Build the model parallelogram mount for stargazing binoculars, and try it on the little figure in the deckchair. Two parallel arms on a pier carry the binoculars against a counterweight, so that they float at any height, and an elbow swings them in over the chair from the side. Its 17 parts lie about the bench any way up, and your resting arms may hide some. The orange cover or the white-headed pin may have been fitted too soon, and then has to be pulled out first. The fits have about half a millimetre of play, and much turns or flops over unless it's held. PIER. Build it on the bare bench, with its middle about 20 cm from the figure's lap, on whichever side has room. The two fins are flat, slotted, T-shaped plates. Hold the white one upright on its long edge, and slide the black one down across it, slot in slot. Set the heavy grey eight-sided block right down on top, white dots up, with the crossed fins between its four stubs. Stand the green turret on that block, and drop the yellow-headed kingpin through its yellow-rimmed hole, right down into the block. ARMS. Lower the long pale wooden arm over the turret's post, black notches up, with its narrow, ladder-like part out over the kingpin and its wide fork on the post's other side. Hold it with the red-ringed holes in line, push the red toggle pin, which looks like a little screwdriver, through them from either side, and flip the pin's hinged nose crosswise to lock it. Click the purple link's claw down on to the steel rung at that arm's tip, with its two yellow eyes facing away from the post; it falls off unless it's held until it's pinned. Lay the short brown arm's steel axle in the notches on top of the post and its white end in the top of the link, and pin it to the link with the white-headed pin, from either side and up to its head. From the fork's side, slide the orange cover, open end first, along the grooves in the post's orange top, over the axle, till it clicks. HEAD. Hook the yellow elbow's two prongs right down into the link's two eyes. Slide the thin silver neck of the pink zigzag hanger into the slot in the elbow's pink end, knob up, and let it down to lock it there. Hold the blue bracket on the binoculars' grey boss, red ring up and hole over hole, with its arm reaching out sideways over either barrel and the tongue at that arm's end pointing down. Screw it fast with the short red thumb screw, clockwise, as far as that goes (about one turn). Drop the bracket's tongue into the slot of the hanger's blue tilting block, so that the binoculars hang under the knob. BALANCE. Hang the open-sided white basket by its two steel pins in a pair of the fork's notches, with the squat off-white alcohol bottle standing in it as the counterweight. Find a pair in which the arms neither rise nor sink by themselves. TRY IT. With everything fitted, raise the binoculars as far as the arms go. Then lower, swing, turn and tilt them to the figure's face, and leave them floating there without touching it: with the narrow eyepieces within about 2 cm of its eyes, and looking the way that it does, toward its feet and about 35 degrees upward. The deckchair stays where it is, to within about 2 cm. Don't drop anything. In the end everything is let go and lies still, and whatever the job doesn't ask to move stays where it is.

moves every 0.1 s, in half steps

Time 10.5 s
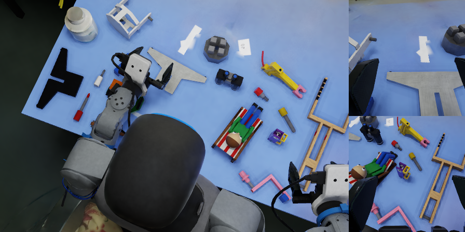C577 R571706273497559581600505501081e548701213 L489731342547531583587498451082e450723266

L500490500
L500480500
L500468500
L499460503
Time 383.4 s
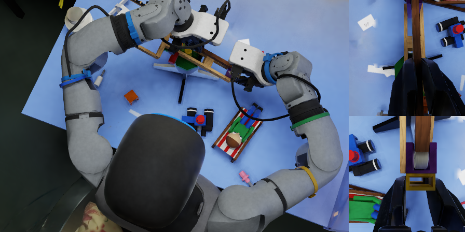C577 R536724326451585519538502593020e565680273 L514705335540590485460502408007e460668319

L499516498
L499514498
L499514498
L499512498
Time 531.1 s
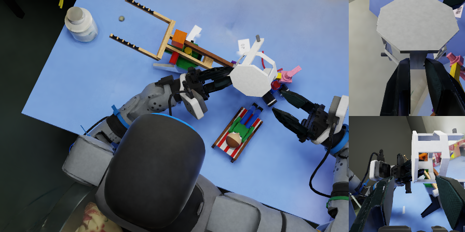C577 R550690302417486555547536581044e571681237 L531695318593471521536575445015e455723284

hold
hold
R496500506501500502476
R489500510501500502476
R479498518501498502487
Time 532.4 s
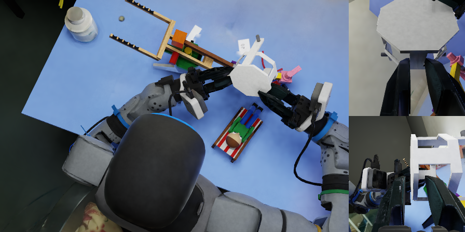C577 R542689309417485554547537581021e571684240 L531695318593471521536575445015e455723284

R494496502
hold
hold
hold
hold
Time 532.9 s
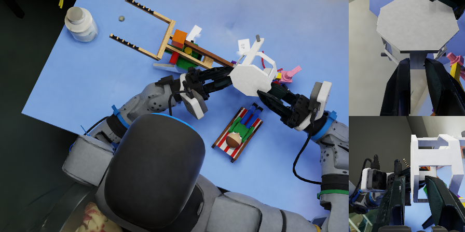C577 R542689309417485554547536581021e571685240 L531695318593471521536575445015e455723284

hold
hold
R500500500501500502478
R500500500501500502478
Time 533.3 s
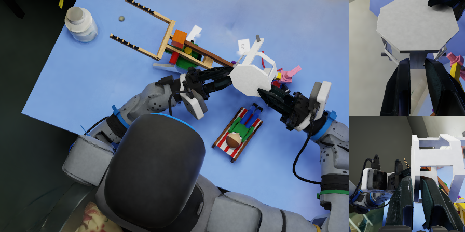C577 R542689309417485554546536581007e571685240 L531695318593471521536575445015e455723284

R500500500501500502491
hold
R500500500500500500495
R500500500500500500495
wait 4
L500500500499500498514
L500500500499500498509
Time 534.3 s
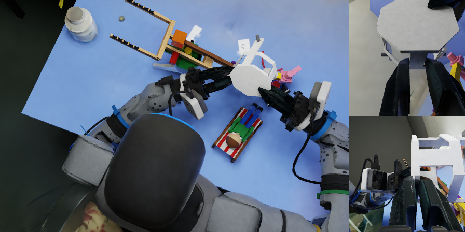C577 R542689309417485554546536581005e571685240 L531694318593470521536575445020e455723284

L500500500500500500506
L501506502
L501504502
hold
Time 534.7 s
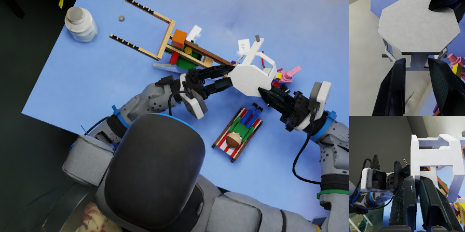C577 R542689309417485554546536581005e571685240 L531694318593470521536575445023e455723284

hold
hold
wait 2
L491504499
L482506496
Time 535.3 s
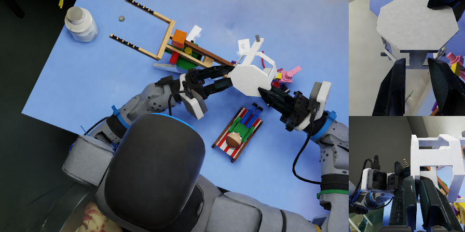C577 R542689309417485554546536581005e571685240 L531695318593471521536575445023e454723283

L473508495
L470502491
L463502491
L456504490
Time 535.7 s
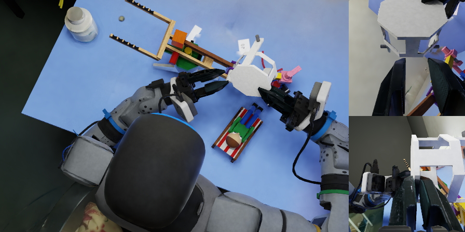C577 R542689309417485554546536581005e571685240 L526698317594472521535575444023e449722281

L437506494
L419506498
L411502505
L410498508502500493500
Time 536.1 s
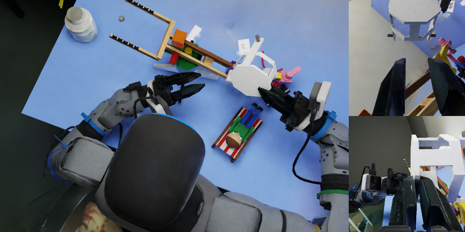C577 R542689309417485554546536581005e571685240 L512701317594472521535575444023e439719277

L422500512
L432500511
L451498511
L463498509
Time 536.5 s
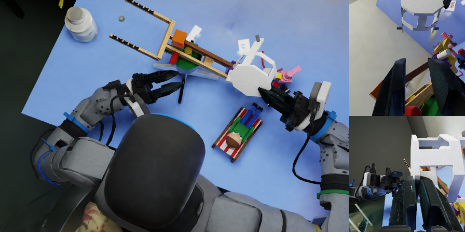C577 R542689309417485554546536581005e571685240 L502701318593470520536575444023e433715276

L479498505
L489500504
L492500503
L495500504
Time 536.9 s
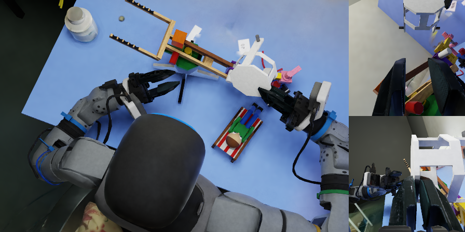C577 R542689309417485554546536581005e571685240 L501701318593470520536575444023e432714276

L495498504
L495500504
L495500504
hold
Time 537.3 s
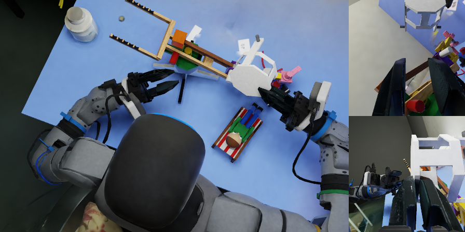C577 R542689309417485554546536581005e571685240 L500701319593470521537575444023e432714276

hold
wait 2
R498500501505500496495
R496502501510500492495
R491506505521500480495
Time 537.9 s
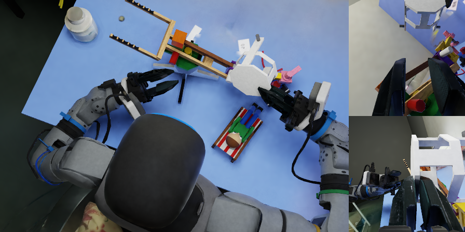C577 R542689309417485554547532582005e571686240 L500701319593470521537575444023e432714276

R487508506530500471495
R484510510541502460495
R482512510548502456495
R483510512553502452495
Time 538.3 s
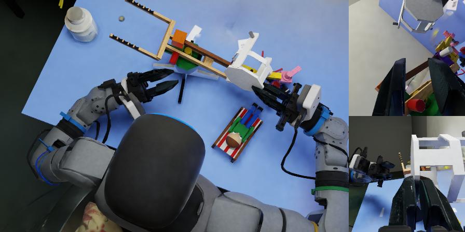C577 R539690311415490551551502586005e570689242 L500701319593470521537575444023e432714276

R483510512555502450495
R483512512554502448495
R482512510554502448495
R483512512555500450495
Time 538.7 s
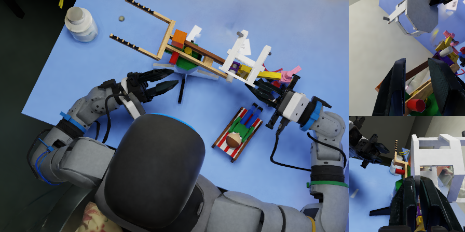C577 R536692313413499550546461580005e569692245 L500701319593470521537575444023e432714276

R483510512555500450495
R483510512555502450495
R483512512555502450495
R481512513555502450495
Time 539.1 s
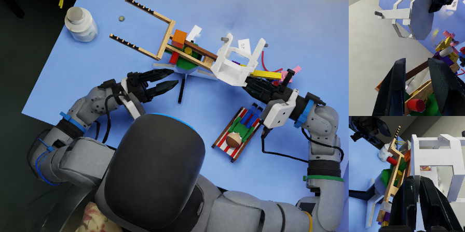C577 R533693315414508551530426561005e568694248 L500701319593470521537575444023e432714276

R481512513555500450495
R483510512550500453495
R483508512546500457495e498504511
R487508511539502466495e498502507
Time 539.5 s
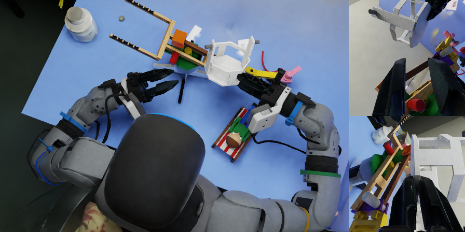C577 R530695317418515555508407536005e567696250 L500701319593470521537575444023e432714276

R487508506532500470495
R489504506523500480495
R491502505516500486495
R495498504508500493495
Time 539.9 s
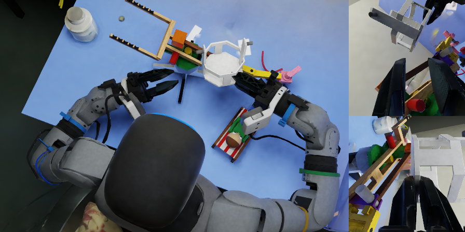C577 R529696318420518557496403524005e567697250 L500701319593470521537575444023e432714276

R496498501
hold
hold
hold
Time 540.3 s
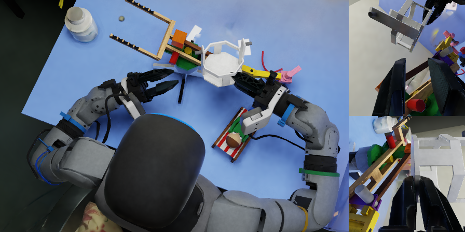C577 R529696318420518557495403524005e567697250 L500701319593470521537575444023e431714276

hold
L502498499494502500500
L504498499487504498500
L506494498473508495500
L509492497461512492500
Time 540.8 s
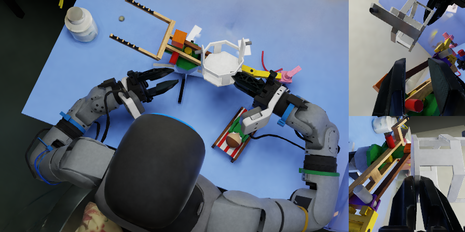C577 R529696318420518557495403523005e567697250 L500701319593471522537568437023e431713276

L511490496448518490500
L515490495439520487500
L515488495433522485500
L515488495432522485500
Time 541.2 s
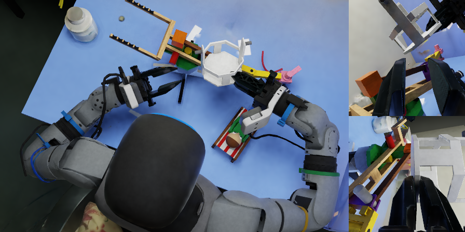C577 R529696318420518557495403523005e567697250 L502699319593472523533539414023e428711277

L515488495432522485500
L515488495432522485500
L515488495437520488500
L515488495443520488500
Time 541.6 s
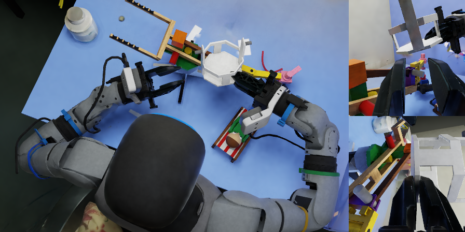C577 R529696318420518557495403523005e567697250 L504697319593473524525501403023e426708279

L514488493452516491500
L511490494461514492500
L508494493473510495500
L507494496482508496500
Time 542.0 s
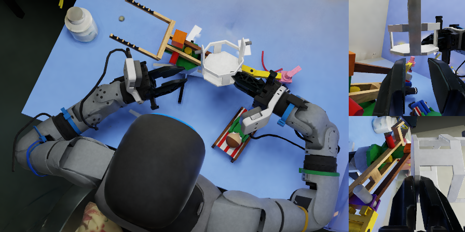C577 R529696318420518557495403523005e567697250 L505696318594474524518477404023e426707281

L505494496493504498500
L505496496
L503496497
L503496497
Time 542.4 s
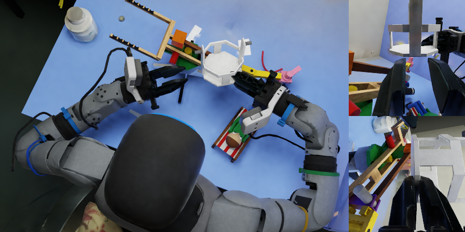C577 R529696318420518557495403523005e567697250 L506696318594475524517475405023e426707281

L502498495
L503498497
hold
hold
hold
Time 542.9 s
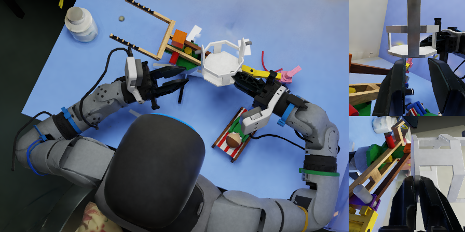C577 R529696318420518557495403523005e567697250 L506695318594474523517475405023e426707282

hold
L507498502499500498509
L515494506499500498509
L527492512498498501506
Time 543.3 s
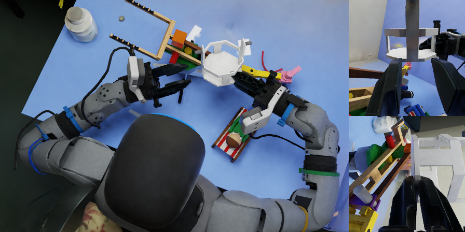C577 R529696318420518557495403523005e567697250 L508694318594473523516476404031e428708283

L535494516
L536494513498498501500
L534496512
L527502512
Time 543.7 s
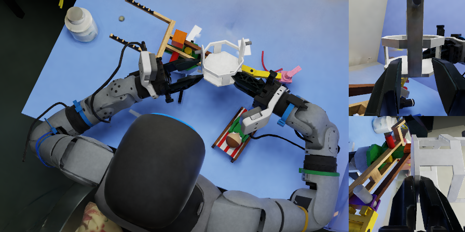C577 R529696318420518557495403523005e567697250 L514692320593472523516476404032e432711288

L525502511
L518502509
L515502506
L508504506
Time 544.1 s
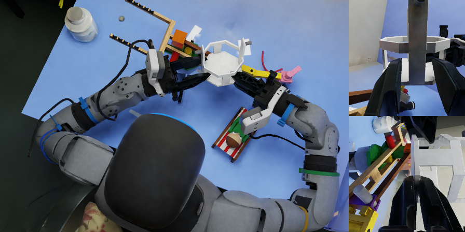C577 R529696318420518557495403523005e567697250 L517692321593473523516475404032e435712290

L504504505
L499502504
hold
hold
hold
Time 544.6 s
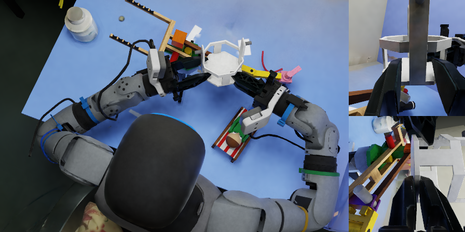C577 R529696318420518557495403523005e567697250 L517692321594473523517475405032e435712290

L499500503500498500467
L499500503500498500467
L501500502500498500481
L501500502500498500485
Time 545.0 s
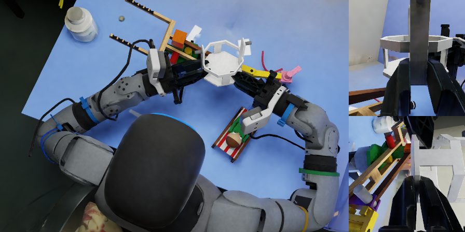C577 R529696318420518557495403523005e567697250 L517692321593474524517475405015e435712290

L500500500500500500485
L500500500500500500485
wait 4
R500500500500500500514
R500500500500500500509
R500500500500500500506
hold
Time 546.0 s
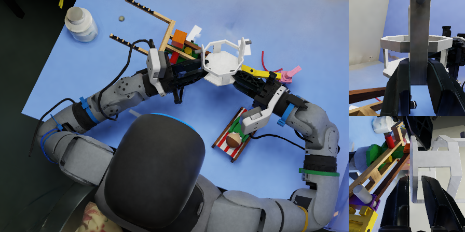C577 R529696318420518557495403523014e567697250 L517692322593474524518475405015e435712290

hold
hold
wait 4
R509498495
R515496488
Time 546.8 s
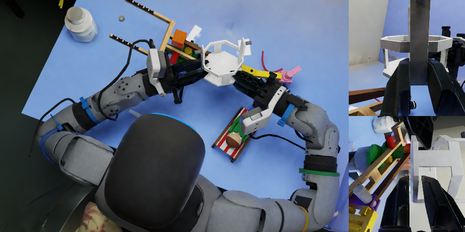C577 R529695318420518557495403523014e567697250 L517692321593474524518475405015e435712290

R524496483
R528496482
R533494478
R536492475
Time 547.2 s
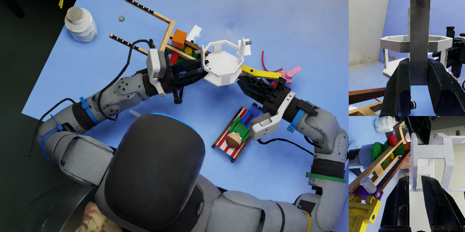C577 R533695314420518557494403523014e568695248 L517692321593474524518475405015e435712290

R533492478
R526492483
R516496490
R509498495
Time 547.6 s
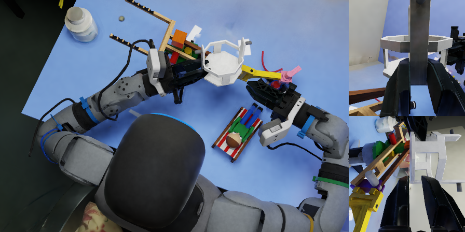C577 R537694312420518557495403523014e569693246 L517692321593474524518475405015e435712290

R506500498
R504502499
R504502499
R504502501
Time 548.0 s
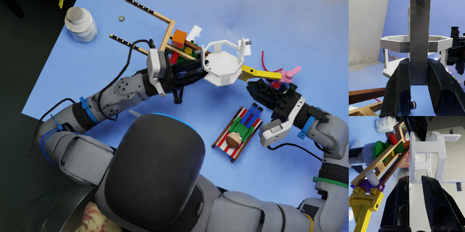C577 R537694311420518557495403523014e569693246 L517692321593474524518475405015e435712290

hold
hold
hold
hold
L491492505501496497490
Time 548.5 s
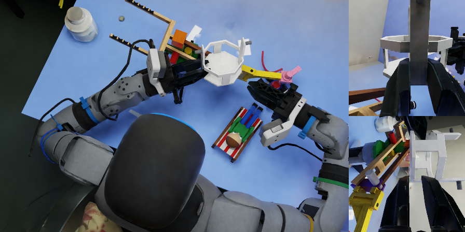C577 R537694312420517557495403523014e569693246 L517692322593474524518475405015e435712290

L481482513502492493490
L462462524506482485490
L446446533507476478490
L428426544511466471490
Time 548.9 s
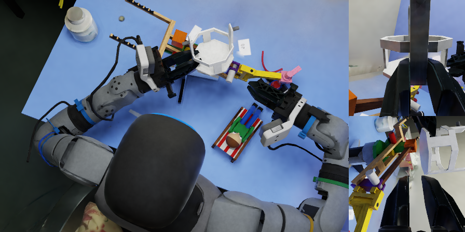C577 R538694312420518557495403523014e569693246 L511686326588465533526476406016e434712288

L416414552514462466490
L408408553515458463490
L404408554515456463490
L398414548515456463490
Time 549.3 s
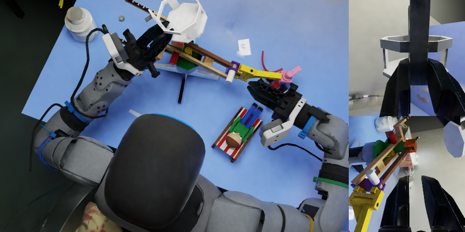C577 R538694312420518557495403523013e569693246 L496671335568445549544477413016e433713285

L392418543515456463490
L383426534516454465490
L377434529514452466490
L371446519512450468490
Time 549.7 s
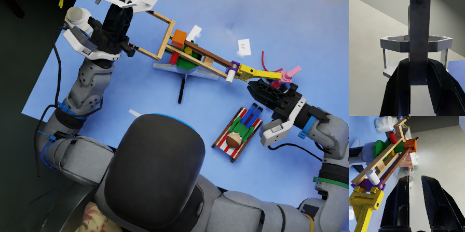C577 R538694312420518557495403523013e569693246 L476658341539428558561473425015e434714284

L367456512512450468490
L363470500512448473490
L361478495511446477490
L371494487507444485490
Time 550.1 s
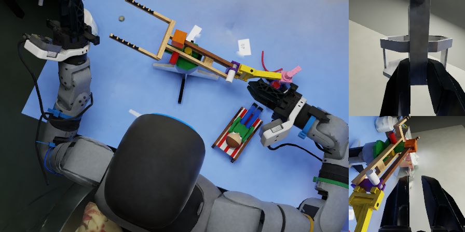C577 R537694312420518557495403523013e569693246 L452653342507420560575465444015e435716281

L380506482505444490490
L406524484497448499490
L427534489494454506490
L462550500485464518490
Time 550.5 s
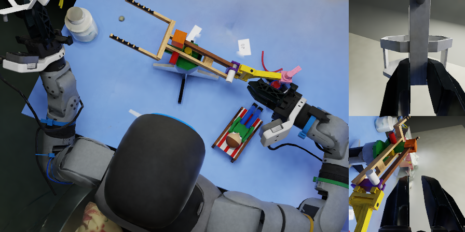C577 R537694312420518557495403523013e569693246 L436657339488421560588463469016e436717275

L482560508479472524490
L515580520469484534490
L536594530462492538490
L561608536457504540490
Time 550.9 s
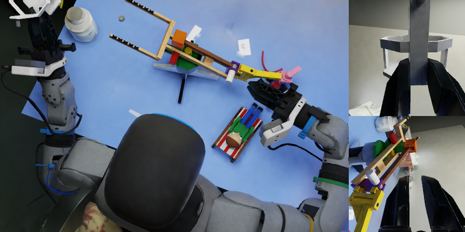C577 R537694312420518557495403523013e569693246 L437671342494431572596475484016e436718268

L576616537455512541490
L586620530455520536490
L589620525457524534490
L586612517460526531490
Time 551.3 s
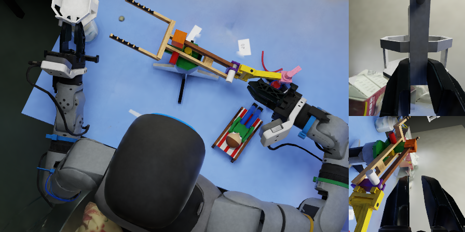C577 R537694312420518557495403523013e569693246 L450690346515451586597490478016e437718264

L581606515463526527490
L569590510467522522490
L560578507473518520490
L544556504480514515490
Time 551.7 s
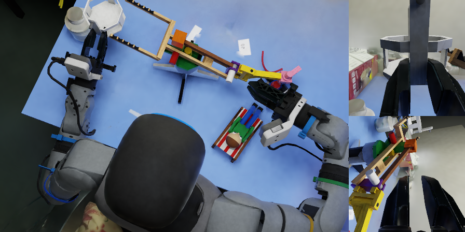C577 R537694312420518557495403523013e569693246 L460704348529469591595497468016e437718263

L533542504485510512490
L520522502491506505490
L513512500495504504490
L508508497
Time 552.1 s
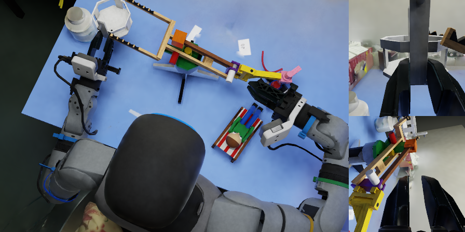C577 R537694312420518557495403523013e569693246 L462707349533474591594498466016e437718264

L508506497
L506504498
L506504498
L504504499
L504504499
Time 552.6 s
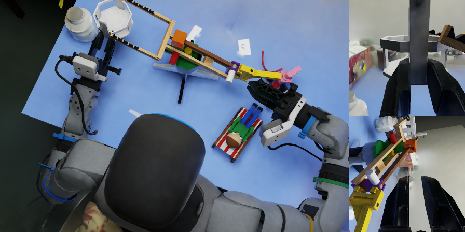C577 R537694312420518557495403523013e569693246 L463707348534475591594499465016e436717264

hold
hold
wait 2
R492498507496502501500 L499500498
R482498517491502503500 L501500496
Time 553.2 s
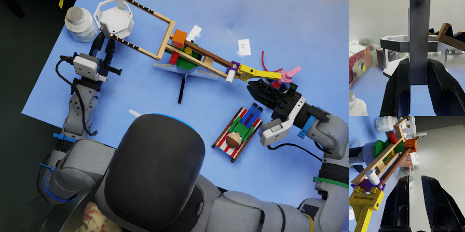C577 R537694312420518557496403524013e569692246 L463708348534476591594499465016e436717263

R462494532481506506500 L502500493501498497490
R452494544474508509500 L504498494
R442494552465510510500 L502498495
R439496557462512511500
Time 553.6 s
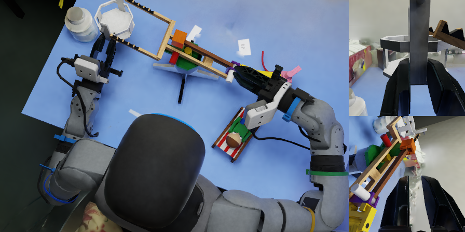C577 R529692320422523558501408538013e569691251 L464708347533475591594499465016e437718263

R435498558460512512500
R435502558458514512500
R433502559456514513500
R433504559453516512500
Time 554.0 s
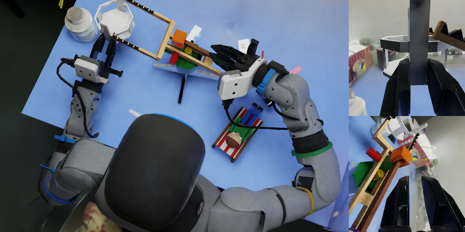C577 R517690330424531557510419558013e567689263 L464708347533475591594499466016e437718263

R429504558450516513500e470474586
R426504557447518512500
R420504557441520514500
R417502554438524515500
